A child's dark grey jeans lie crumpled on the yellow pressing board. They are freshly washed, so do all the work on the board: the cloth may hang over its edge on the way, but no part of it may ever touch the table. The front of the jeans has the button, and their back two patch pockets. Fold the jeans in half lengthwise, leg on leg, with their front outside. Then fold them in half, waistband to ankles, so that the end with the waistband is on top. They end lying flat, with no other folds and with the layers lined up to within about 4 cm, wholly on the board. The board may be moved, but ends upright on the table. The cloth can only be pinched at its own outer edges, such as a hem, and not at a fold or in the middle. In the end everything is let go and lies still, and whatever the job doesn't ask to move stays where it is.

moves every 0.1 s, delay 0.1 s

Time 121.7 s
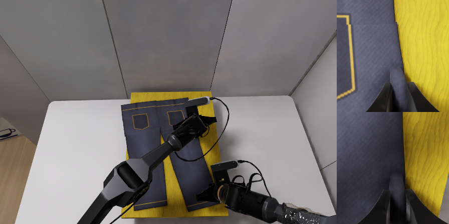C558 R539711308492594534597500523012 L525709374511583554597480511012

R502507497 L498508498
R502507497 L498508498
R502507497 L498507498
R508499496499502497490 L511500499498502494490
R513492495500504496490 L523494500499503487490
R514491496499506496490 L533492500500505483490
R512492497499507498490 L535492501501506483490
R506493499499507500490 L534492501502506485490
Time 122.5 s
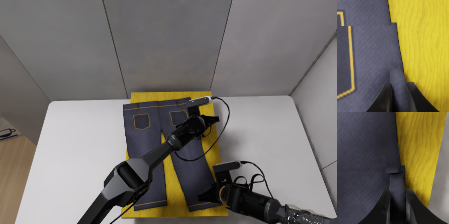C558 R542710306496594533598497520012 L532709374522582553595469509012

R502494500500505501490 L527493499502505489490
R501494501500505501490 L524493498502504491490
R501495501500505501490 L523493498502504492490
R502495501500505501490 L523493497502504492490
R501495501500505501490 L522493496502504492490
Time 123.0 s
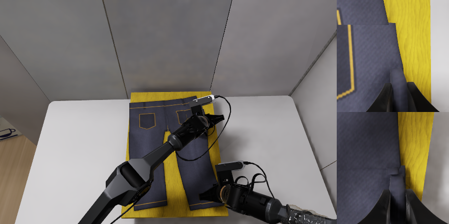C558 R543709306498595532599497515012 L538709375532578554591459506012

R501495501500504501490 L520493496502504493490
R501495501500504501490 L517493497502504494490
R501496500500504501490 L515493498502504494490
R501496500500504501490 L514492499502503495490
R501496501500504501490 L510493500502502496490
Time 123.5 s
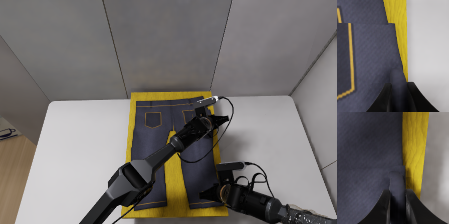C558 R544708306499595532599497511012 L544709374539574554588452502012

R500496501 L507493500501502497490
R500498501 L505493499
L504494500
L503494500
L503493501
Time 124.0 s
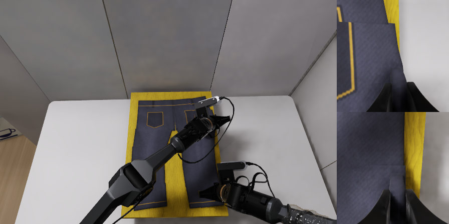C558 R543708306499595532600498509012 L545709374541574554587451501012

L502494501
L502494501
L501495501
L501495501
L500495501
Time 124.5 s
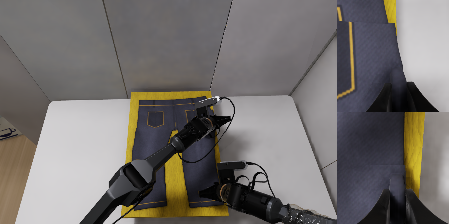C558 R544708307499595532600498509012 L546708374542573553587451500012

L500496501
L500496501
L500496501
L500496501
L500497501
L500497501
L500497501
L500497501
L500497501
L500498501
L500498501
L500498501
L500498501
L500498501
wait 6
R499493500500500498490 L498485499500500499490
R497485501500500496490 L496471499500501497490
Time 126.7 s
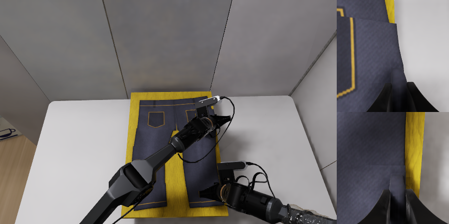C558 R544707307500595532600498508012 L546708374542574553587451500012

R496480501500500494490 L494457500499501495490
R497485500500499495490 L495462500500501495490
R493478499500500496490 L489453500500501495490
R488469499501500497490 L484445500500501495490
R478459499501500501490 L473441499500501497490
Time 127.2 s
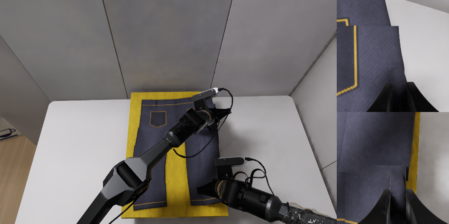C558 R541697308505594533599493507012 L543693374547571552584445500012

R471455498502500504490 L464440499
R466462497501499506490 L458454500500500501490
R464470497500499506490 L456468500499499503490
R471481497499499505490 L464482500499499504490
R470487497499499504490 L464489499498500505490
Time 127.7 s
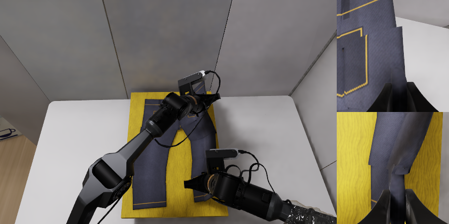C558 R528681308496593536600502507012 L528674375546572552584446500012

R466489497499499504490 L462492497498500505490
R473494498499499503490 L471493497499500504490
R473496498498499503490 L469494499499500503490
R471496498498499503490 L465496500500500503490
R465496498499498503490 L461499498500500503490
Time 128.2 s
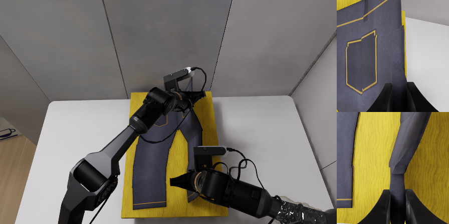C558 R517677307490593535599509507012 L515672373542576550587451501012

R462498498499498503490 L459499500500500502490
R465501497499499503490 L461499502501499502490
R467502497 L464501502
R470503497499499502490 L467503501502499501490
R473504498 L472503501
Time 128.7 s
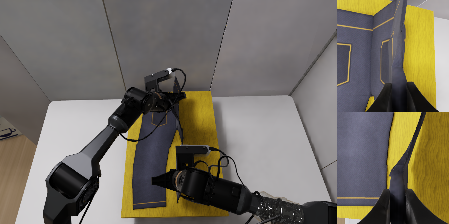C558 R503675307485593534599514507012 L498674372538578549589455503012

R479505498 L479502501502499501490
R482505498 L482501501
R484504498500499500490 L485500501
R487504498 L486499501
R488504498 L489499501
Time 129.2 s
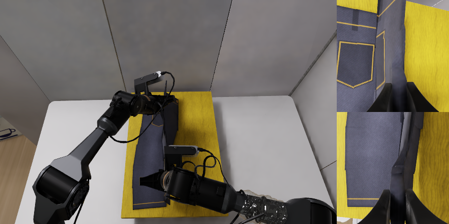C558 R496675307483593533599515507012 L491676372537579549590456503012

R489504498500499500490 L490499501501499500490
R491504497 L493498501
R492504498 L493498500
R491504498 L492499500
R491504498 L492499500
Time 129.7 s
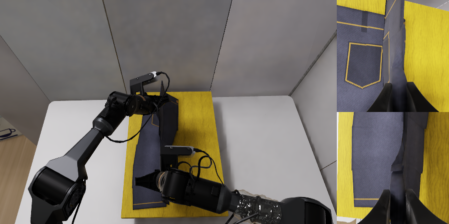C558 R494675307482593533598516507012 L488676372536579549590457503012

R493505498 L495498500
R496505497 L497497501
R497504498 L498496501
R497504498 L499496501
R498504498 L499496501
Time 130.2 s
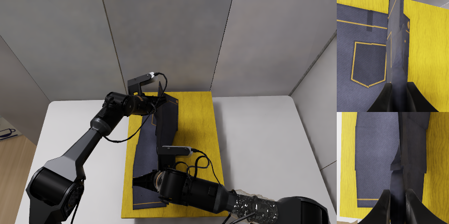C558 R492676306482593533598516507012 L486677372536580549590457504012

R498503498 L500497501
R499502499 L500497500
L500498500
hold
hold
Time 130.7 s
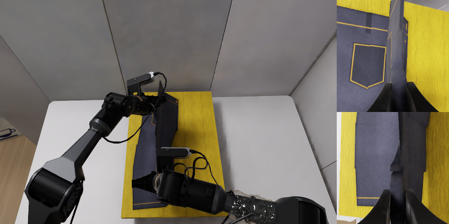C558 R492677306483593533598515508012 L486676372537579550590456503012

hold
hold
hold
hold
hold
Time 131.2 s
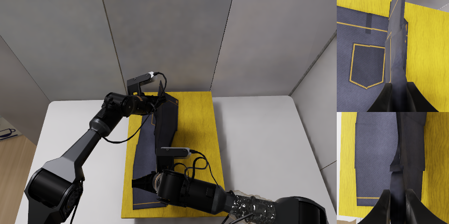C558 R492677306483593533598515508012 L486676372537579550590456503012

hold
R499501500 L498502500500500498490
R497502500 L496504501500500495490
R492506500 L492508501499501489490
R488508500 L487512502499502483490
R484510501500500499490 L484516502500501480490
R481511501 L483518503501500479490
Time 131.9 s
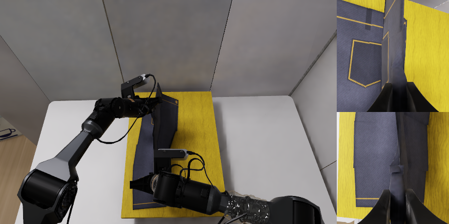C558 R490680305485593533599513508012 L482680371549572549581442504012

R480513501500500499490 L484522502501500479490
R481514501500500499490 L484523502502501480490
R486509501 L491516501502501486490
R487508501501500500490 L494518500501502490490
R487507501 L497520498499503492490
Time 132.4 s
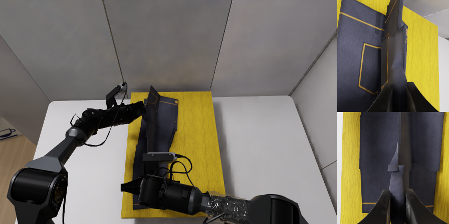C558 R484686305488594532599510507012 L474687373562557554565424505012

R487508501501500500490 L499521497499504493490
R488507501 L499520496499504493490
R489505501 L500516496499503494490
R492502501 L502511496499503495490
R493501501 L503509496499503496490
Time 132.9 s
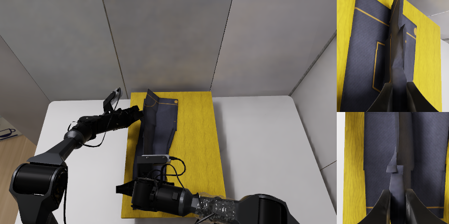C558 R481689305490594533599508507012 L472694373566553553560420505012

R492501501500500501490 L504509496499504496490
R491502501 L504511496499504497490
R492503501 L504512496499504497490
R494503500 L503511496499503497490
R495501500 L504508496499503497490
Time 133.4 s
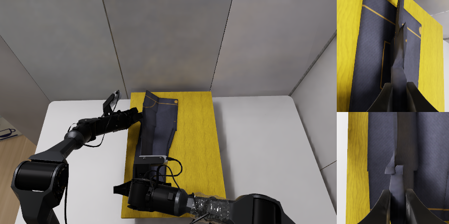C558 R479691305491594533599507507012 L471697373567552553559420505012

R496499500 L505505495499503497490
R496498501 L506503495499503497490
R496498501 L506502495499503497490
R497498501 L506502496500503498490
R497498500 L506502496500503498490
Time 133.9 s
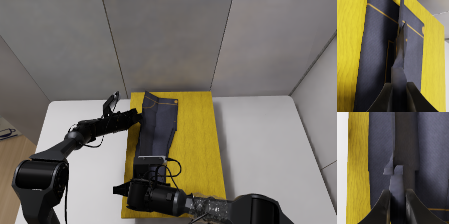C558 R478691305490594533599508507012 L471698372567552553558419505012

R498499500 L504502496499503498490
R498499500 L503501497
L502501499
hold
hold
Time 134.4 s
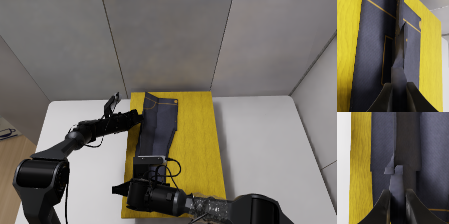C558 R478691305489594533599509507012 L472699372570551551557418504012

hold
hold
hold
hold
R498499500500500500514 L500496501501500500514
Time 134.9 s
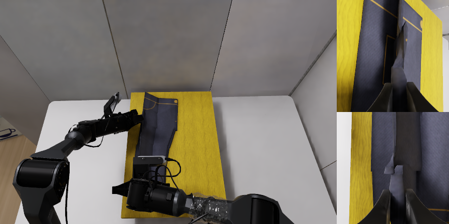C558 R478691305489594533599509507012 L472699372570551551557418505012

R497497500500500500510 L500494501501500500510
R497486500501499503516 L493486502501500500516
R499476500502498505509 L485476503501500500508
R507469501504496508505 L483471505506504504505
R514463503507494511500 L484470507510508507500
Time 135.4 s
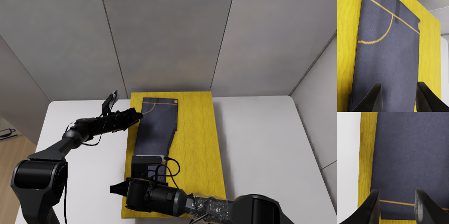C558 R476686305484593534599514508029 L469694373570551550557418504029

R528473507507494507500 L494480508513513511500
R538486512507497502500 L504489508513515512500
R531496510504498499500 L506496506509512509500
R534500512504500497500 L510502506508512509500
R538501512503501495500 L514505506509513509500
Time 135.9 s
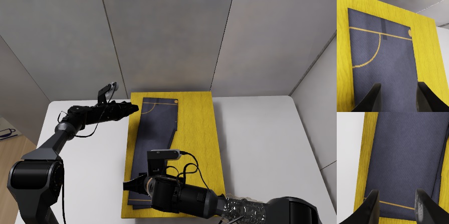C558 R486679307476589539597520514029 L467689377570554546567427483029

R535501511503501495500 L513504505508512508500
R538501512503502495500 L515504506509513509500
R542502512503502495500 L515504507510514510500
R536502510503502495500 L513503506509512508500
R538502510503502495500 L514504506509512509500
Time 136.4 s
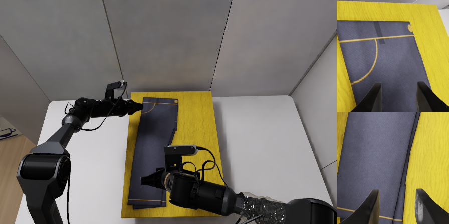C558 R500679312482588543598514512029 L472691381571558540570439464029

R541502511503502494500 L516504507510513509500
R536502509503502495500 L514503506509511508500
R537502509503502495500 L515503506510512509500
R541502509503503495500 L516504508511513510500
R534502508502502495500 L513503507510511508500
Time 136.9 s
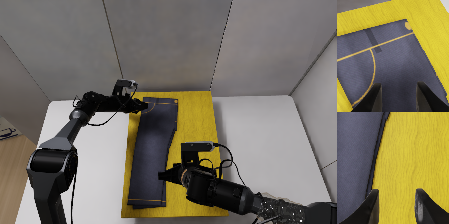C558 R513679316488587547599508509029 L476693384570562536570452446029

R537501508503503495500 L514503507510512508500
R541501509503503494500 L516504508512513510500
R535502507503503495500 L513503506510510508500
R537501507503503494500 L514503506511511509500
R541502507503504494500 L515503508512513510500
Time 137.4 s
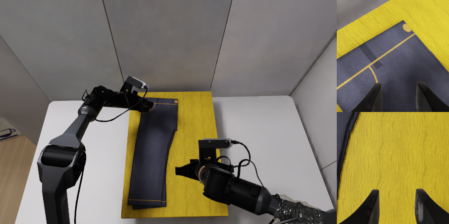C558 R525679320495586551600503505029 L481695388568566533565468431029

R533502505502504495500 L512502507510510507500
R536502505502504494500 L514502507510511508500
R541502505503505493500 L515503508512512510500
R535502504502504494500 L512502507510510508500
R538501503502505494500 L513502507511511509500
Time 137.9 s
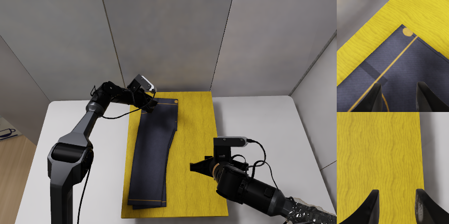C558 R538679323502584555600498499029 L485696392564570532556486418029

R542501503502506493500 L515502508512512510500
R535502502502505494500 L512501506510509507500
R538502502502505493500 L514502506511510508500
R543502501502506492500 L515502508513511510500
R536502500501505493500 L512501507510509508500
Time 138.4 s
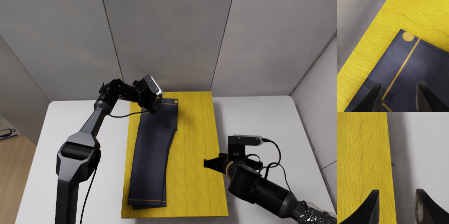C558 R550679325510581558599493492029 L489698395560573533545503411029

R535502499501506493500 L512501506510509508500
R535503498500506493500 L512501505510508508500
R537503498500507493500 L512501506511508508500
R528503497500505494500 L510499504508506505500
R524502496499504494500 L509498504507505504500
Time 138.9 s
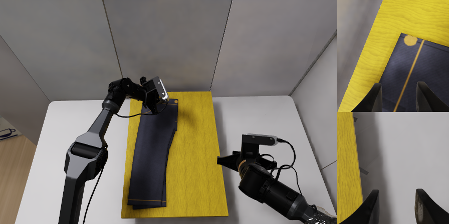C558 R561679327519579559598488485029 L492699397555576534533518407029

R523502495499504495500 L508498504506505503500
R524502495499504495500 L508498504506505504500
R523503494499504495500 L508499502506504503500
R520503494499503495500 L507499501505504503500
R519503495499503495500 L507499502505503502500
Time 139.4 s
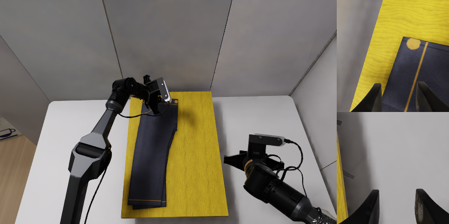C558 R566679327523578559597485482029 L494700398553577535527524407029

R519503495499503495500 L507497503505503502500
R519503495499504495500 L507497503505503502500
R516502495499503496500 L507497503505502502500
R513502495499503497500 L506497501503502501500
R511502495498502497500 L505497500
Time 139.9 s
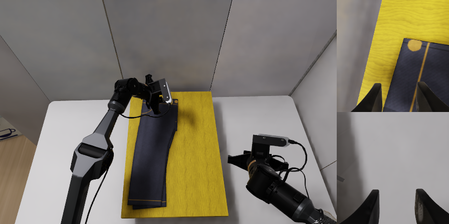C558 R569679327526577559596483480029 L494700399552577537523529407029

R510503495498502497500 L505497500
R509502495498502497500 L504497500
R508503495498502497500 L504497500
R507502496 L504497500
R505502497 L503497500
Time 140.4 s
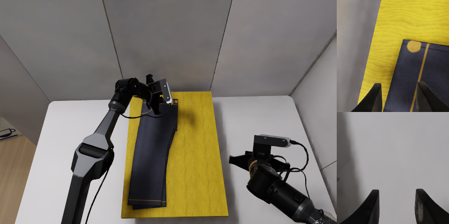C558 R571679326528577558596481478029 L495700399552577536522529407029

R503500498 L502497501
L501497502
L500498502
hold
hold
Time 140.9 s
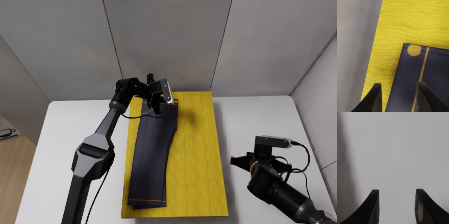C558 R572679326529577557596480478029 L496699399552577537522530407029

hold
L497509505501498500500
L495515510501496501500
L495515510501496501500
L495514509
L495513508
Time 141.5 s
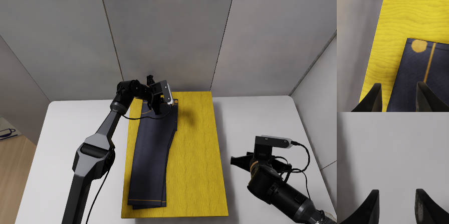C558 R572679326529577557596480478029 L495704401551577539524531408029

L495511508
L495507506
L496505506
L496506506
L495508506
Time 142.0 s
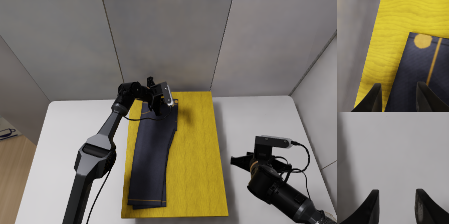C558 R572679326529577557596480478029 L495707403550577539524531408029

L495511506
L495512505
L495512504500499500470
L494511503499499500470
L494511503499499500484
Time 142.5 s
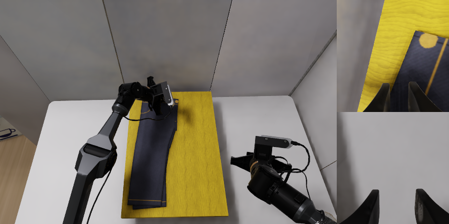C558 R572679326529577557596480478029 L495707404551576541524533409012

L494509501498499501489
L495509501498499501489
L495509501498499501489
L495508500
L496508500
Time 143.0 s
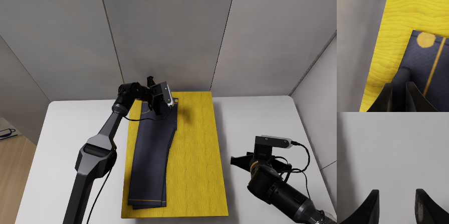C558 R572679326529577557596480478029 L495707404551575541525533409012

L497507499
L497507499
L498506498
L499506498
L500505497
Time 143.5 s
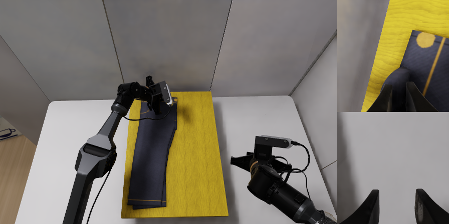C558 R572679326529577557596480478029 L494708405551575542526533409012

L500505497
L500504498
L501504498
L502482495503501501490
L503459493506501502490
L504440491510502503490
L506422492515502502490
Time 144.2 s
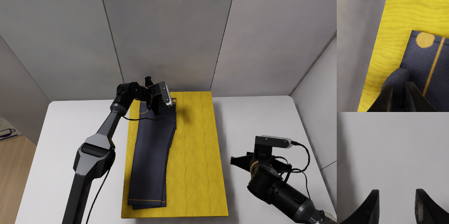C558 R572679326529577557596480478029 L492706403547578541524534409011

L510428495514502499490
L512421492516502498490
L511417489517501498490
L509411481518502499490
L509424486516501497490
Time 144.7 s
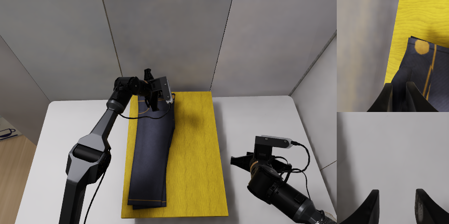C558 R572679326529577557596480478029 L492686398544576548519545413011

L508422483516502497490
L507423476517502497490
L505419466518503498490
L507430474516502497490
L507434469516503497490
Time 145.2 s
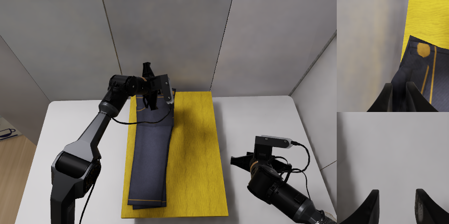C558 R572679326529577557596480478029 L493667389544571556516555418011

L505438462515503497490
L503443455515503497490
L504443455515503496490
L504448461514503495490
L504454461513503495490
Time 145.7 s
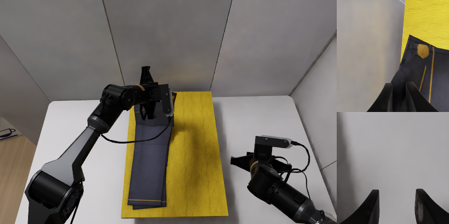C558 R572679326529577557596480478029 L493657373544567560510563423011

L503460458513503495490
L503463464512503495490
L503465463512503495490
L503466461511504494490
L503467465511503494490
